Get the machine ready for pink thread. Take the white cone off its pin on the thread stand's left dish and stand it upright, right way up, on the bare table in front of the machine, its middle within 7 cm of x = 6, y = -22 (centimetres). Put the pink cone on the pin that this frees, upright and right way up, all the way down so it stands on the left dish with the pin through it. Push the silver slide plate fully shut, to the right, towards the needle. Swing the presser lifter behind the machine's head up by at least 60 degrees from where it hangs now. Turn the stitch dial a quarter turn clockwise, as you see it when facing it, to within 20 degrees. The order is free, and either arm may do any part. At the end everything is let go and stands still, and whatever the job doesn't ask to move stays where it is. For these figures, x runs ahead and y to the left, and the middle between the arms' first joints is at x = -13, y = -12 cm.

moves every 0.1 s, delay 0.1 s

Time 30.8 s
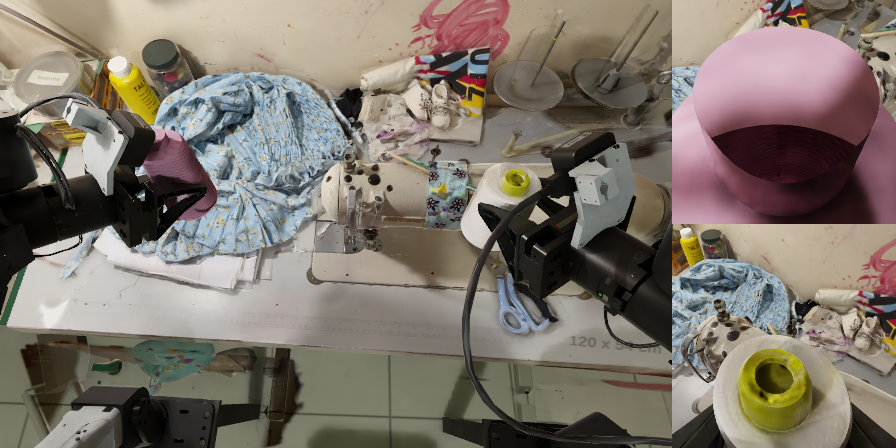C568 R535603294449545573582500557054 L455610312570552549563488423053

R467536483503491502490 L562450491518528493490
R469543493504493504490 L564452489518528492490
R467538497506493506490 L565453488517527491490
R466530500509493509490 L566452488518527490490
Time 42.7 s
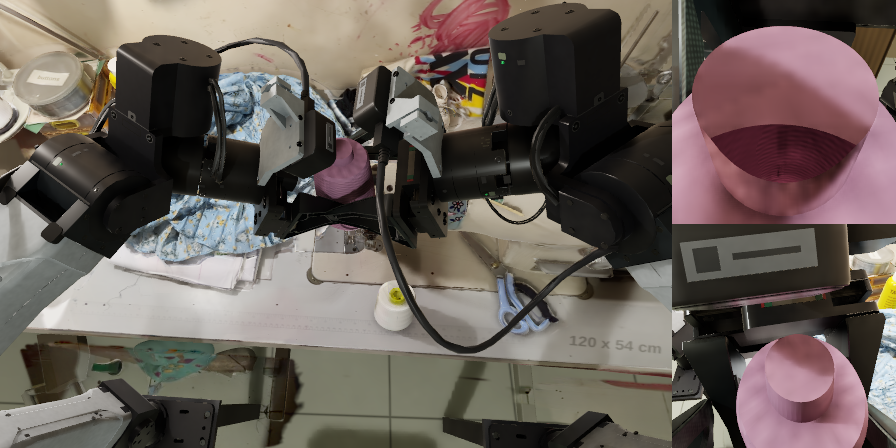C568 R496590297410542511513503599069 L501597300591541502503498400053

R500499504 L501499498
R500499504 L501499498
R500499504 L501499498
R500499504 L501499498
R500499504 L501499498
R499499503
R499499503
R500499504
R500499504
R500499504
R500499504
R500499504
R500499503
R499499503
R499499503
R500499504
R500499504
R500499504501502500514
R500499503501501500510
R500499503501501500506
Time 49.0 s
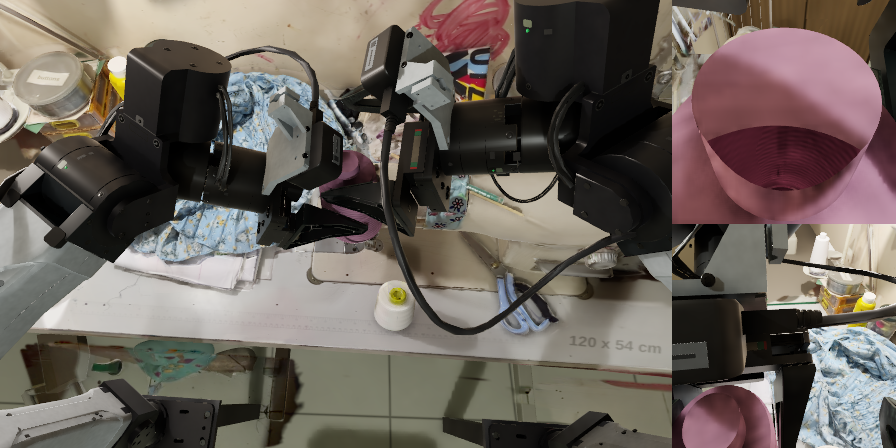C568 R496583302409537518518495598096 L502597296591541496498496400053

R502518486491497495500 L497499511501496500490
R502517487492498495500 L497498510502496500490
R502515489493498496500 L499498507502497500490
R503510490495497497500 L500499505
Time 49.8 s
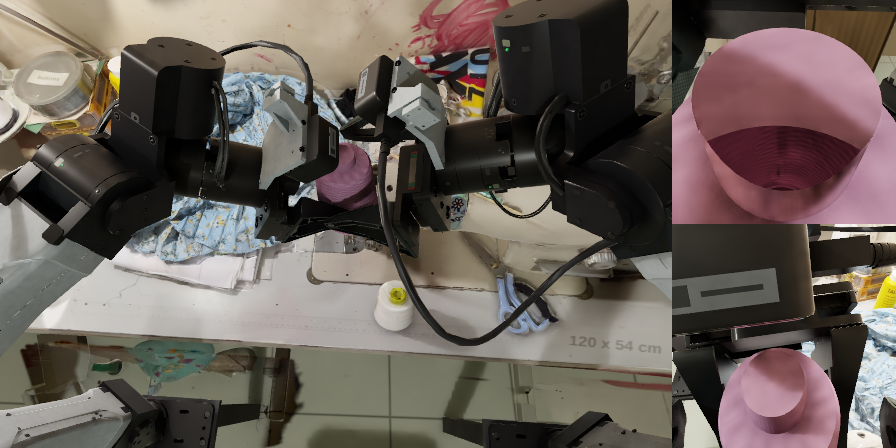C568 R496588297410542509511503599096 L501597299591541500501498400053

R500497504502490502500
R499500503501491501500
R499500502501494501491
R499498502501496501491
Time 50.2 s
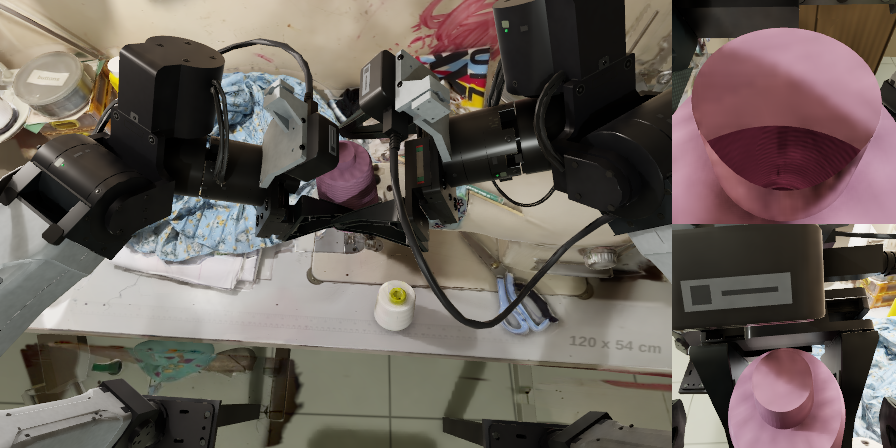C568 R496587297409541502503503600093 L501597299591541501502498400053

R499498504501497501482
R499498505502498501482
R499499505501499501482
R499501503501500501482
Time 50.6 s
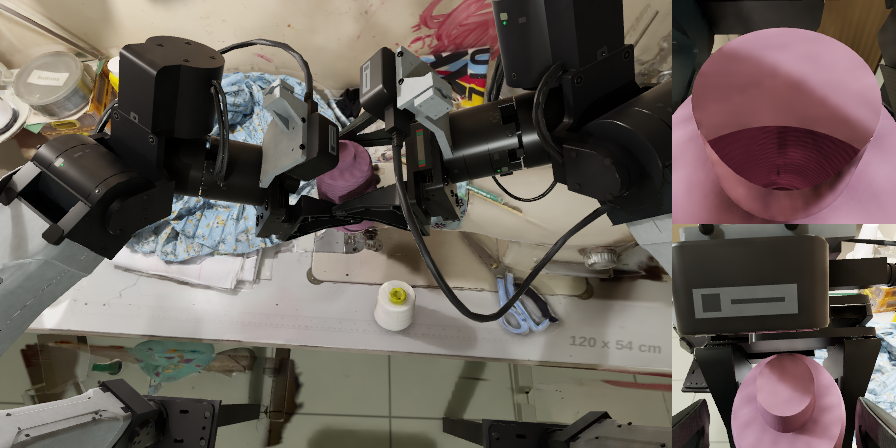C568 R496587297409541500501502600067 L501597299591541501502498400053

R499500502500500501482
R499500502500500500482
R499500501500500500482
R499500500500500500482
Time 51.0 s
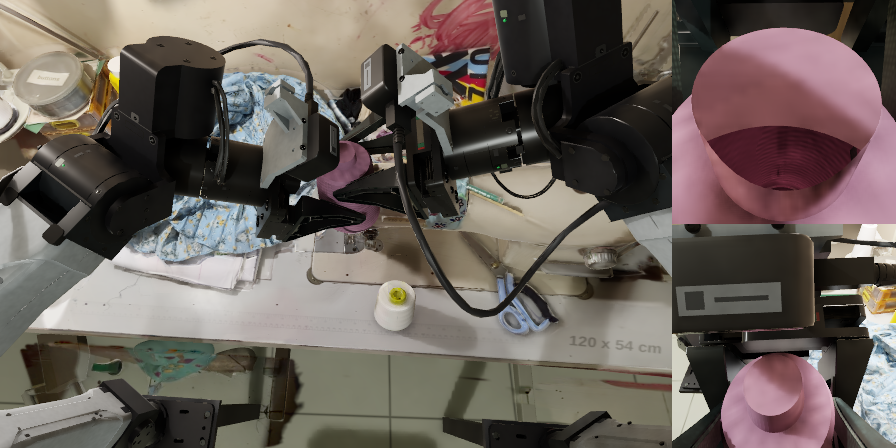C568 R496587298408540500501502600048 L501597299591541501502498400053

R500500500500500500491
R500500501500500500491
R500500501500500500491
hold
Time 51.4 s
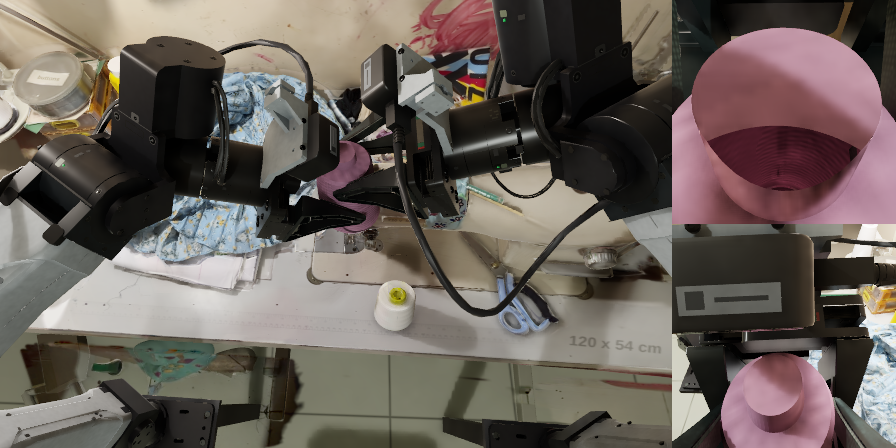C568 R496587298408540500501502600047 L501597299591541501502498400053

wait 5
L500499499500500500540
L500499499500501500540
L495499499500500500524
R501496498 L490499499
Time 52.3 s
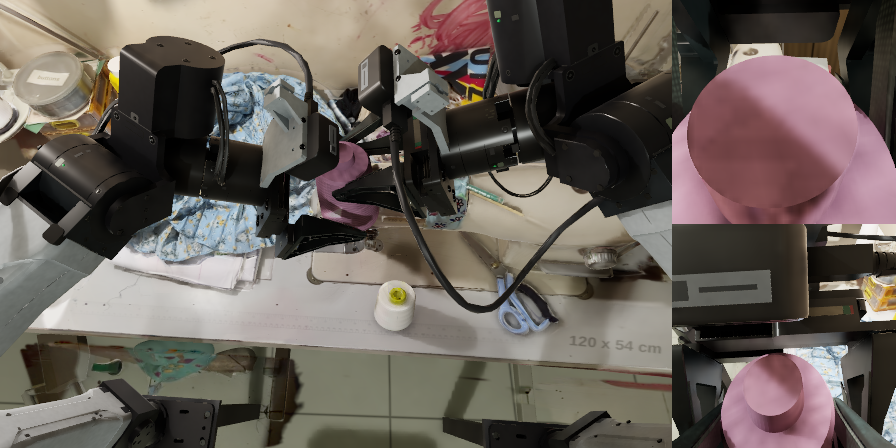C568 R496588299409541500501503600047 L501597299591541501502498400092

R507495498 L479497498
R513495498 L469498497
R525494499502501501490 L464500495498502501500
R534492498502502501490 L463502492497503502500
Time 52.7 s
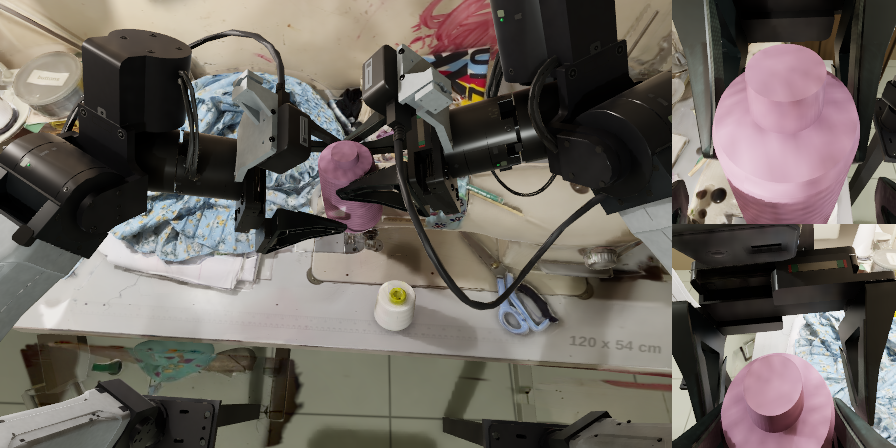C568 R499589300409542501503504600047 L493594301592539505505501400092

R541491498502506502490 L472504491496504502500
R544490497502509502490 L479502490496504502500
R544493500501514502490 L489499489497504501500
R542496505501518501490 L494498491498503500500
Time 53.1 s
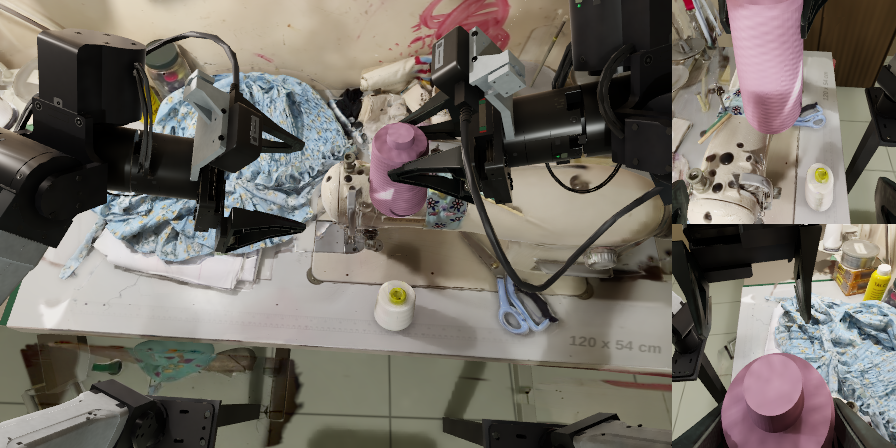C568 R514587304410541513516502599047 L486595301591541503504499400092

R539500511500521501490 L497499492498503500500
R540500517500524501490 L498499494
R541500522501526500490 L497500502498500499500
R542499523501527500490 L497501510499498497500
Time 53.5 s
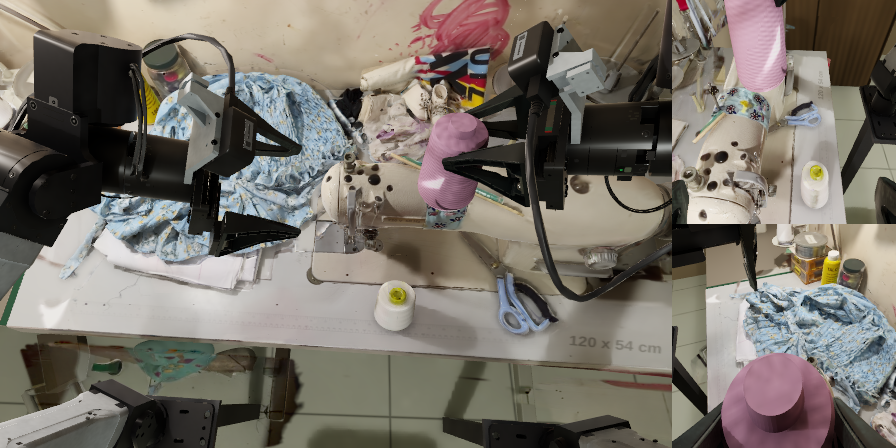C568 R527588308415542533537503593047 L485595300592540501502498400092

R542499524501528500490 L497504527500494494500
R543499524502528500490 L498508542500491490500
R544498525502529500490 L498512558499488487500
R545498527502529500490 L500512569500487485500
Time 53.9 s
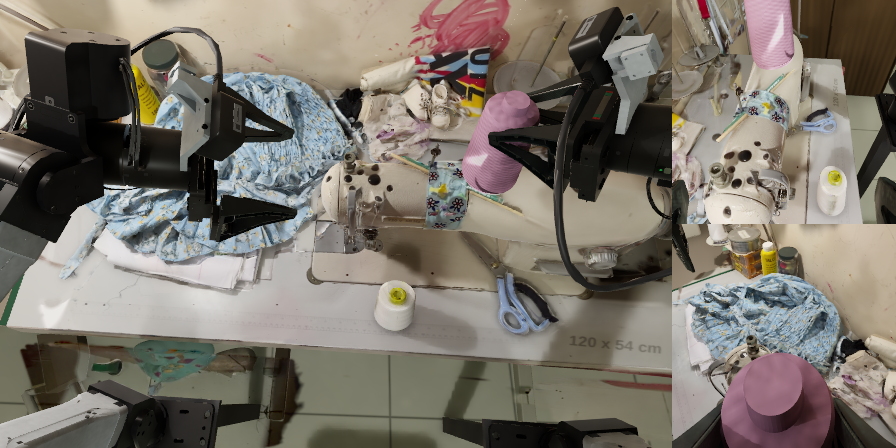C568 R540589315428543554561503579047 L483597309594534510511499401092

R544497533503529500490 L504511575501487484500
R544497539503529500490 L508509575503488484500
R543496548503530500490 L513505574504490484500
R543497556503531500490 L516504574505491485500
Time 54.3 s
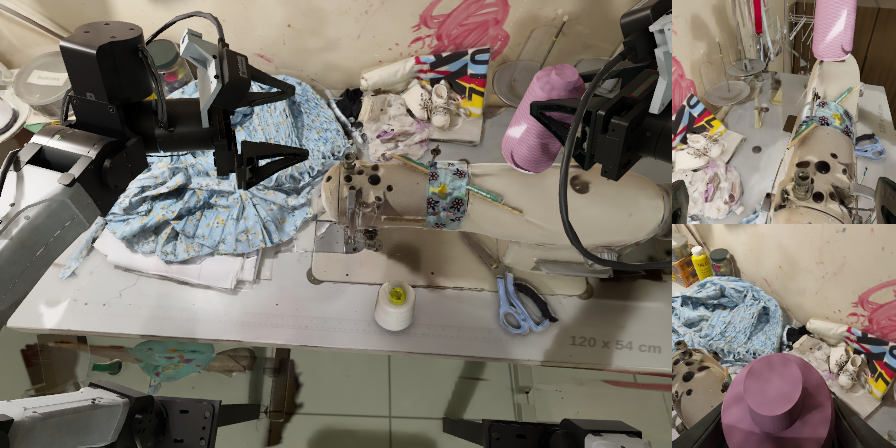C568 R552590324445544571580503560047 L485603331596521521522496402092

R544497564503531500490 L515503568505492487500
R545491565505532499490 L514499563506492488500
R546485564507532499490 L511490547507493490500
R547482563508532499490 L508488534506494492500
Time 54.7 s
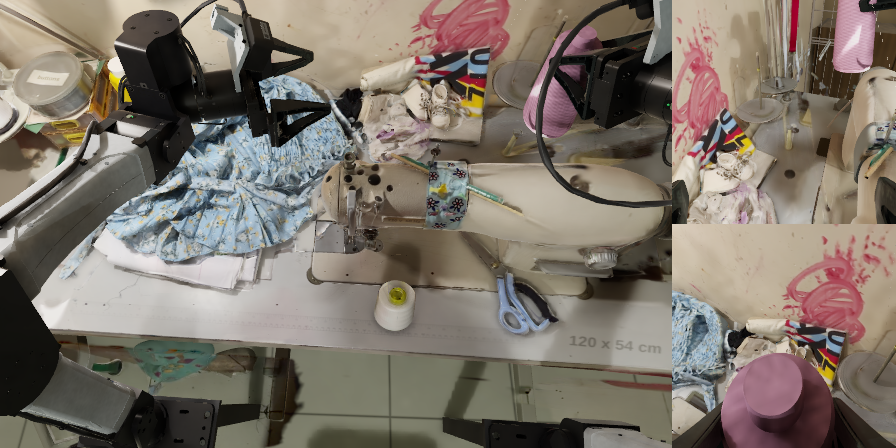C568 R563595343467548581593503537047 L490608349596511526527495404092

R543483563508530499490 L505489520504496495500
R540485563507529499490 L503493514502497497500
R533488562507525500490 L502498510501497498500
R528490561507522500490 L503502509
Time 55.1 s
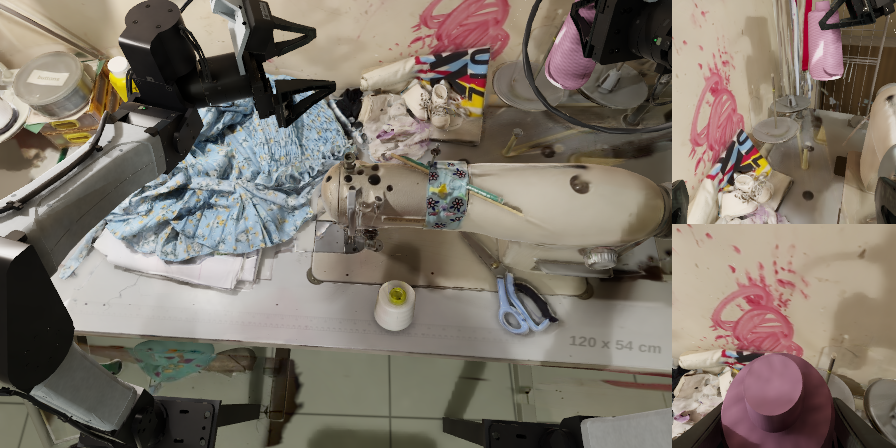C568 R574595363488548587599501513047 L491604352596506528528499404092

R522491556507518500490 L503504509
R516491552506514500490 L502506509498498499500
R512492541505511500490 L501505508
R509493532504508500490 L501502505
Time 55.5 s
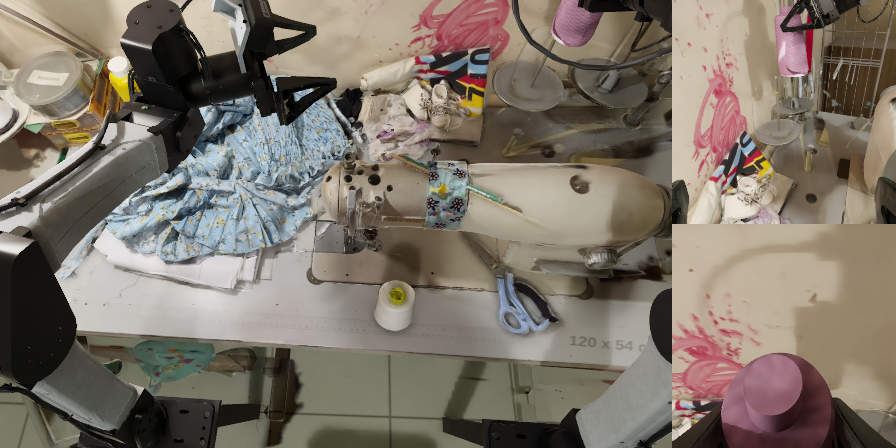C568 R579596381499545589600500501047 L491606354596506529529497404092

R506495520503506500490 L501498502
R504495513502505500490 L500497501
R504495507502504500490
R503494504502504500490
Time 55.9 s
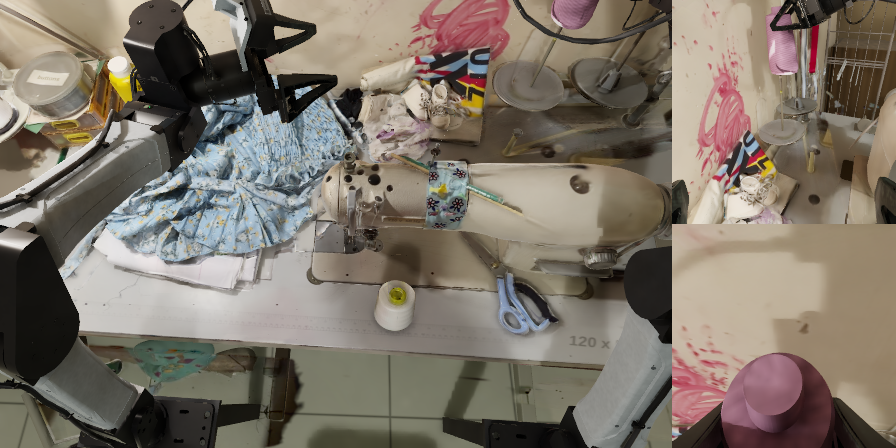C568 R580596386501545589600500499047 L491605354595505530530497405092

R503494503503504500490
R503493503503504500490
R503494504503504500490
R503493504503504500490
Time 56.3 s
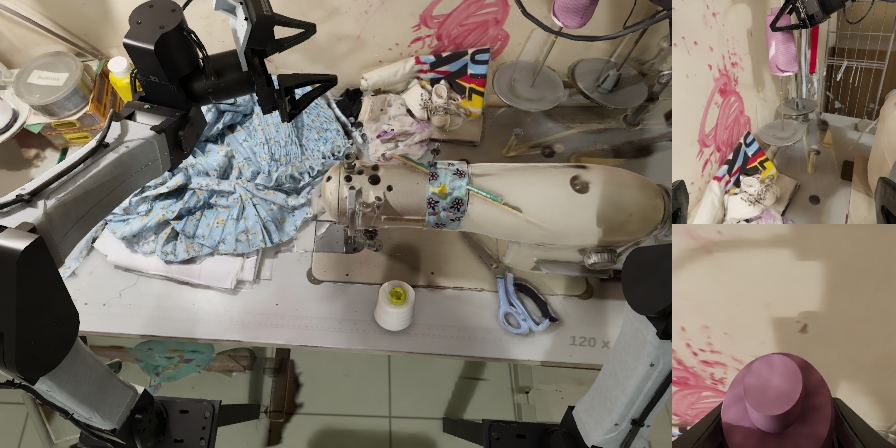C568 R580596386502546589600500498047 L491605354595505530530497405092

R502494503503503500490
R500495502503502500490
R500496502
R500497502
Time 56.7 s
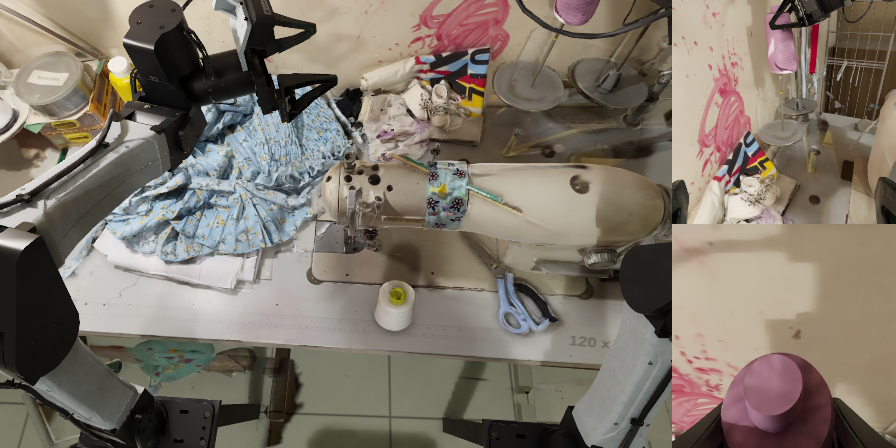C568 R581595387504544590600500495047 L491605354595505530530497405092

hold
hold
hold
R500499498
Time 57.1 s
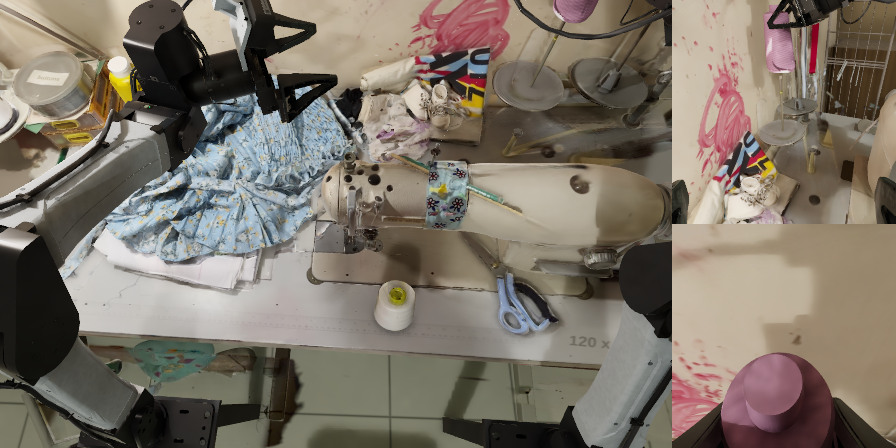C568 R581595387504544590600500495047 L491605354595505530530497405092

R499497498
R500496498
R500492497
R500492497
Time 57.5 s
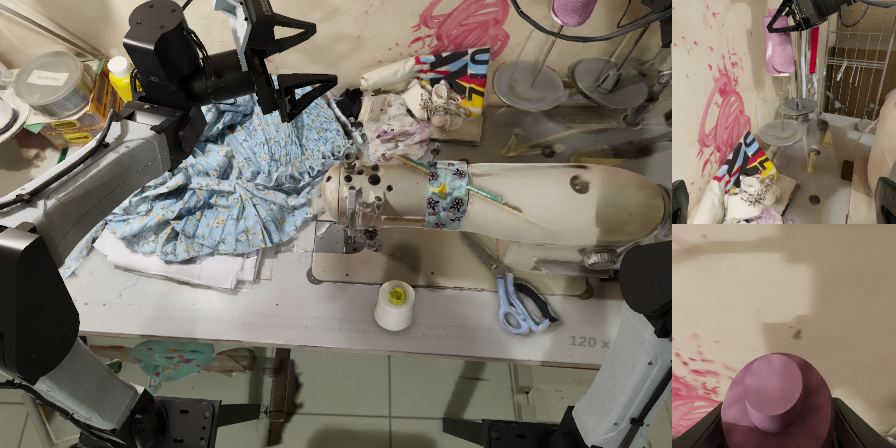C568 R581597387504544590600500495047 L491606354595505530530497405092

R500492497
R499494497 L499501499498500500500
R500496498 L499502498496500500500
R500501498 L497505496490501498500
R500506499 L495507494484502497500
R500510499 L493511491478503495500
R500509500 L491514489473504494500
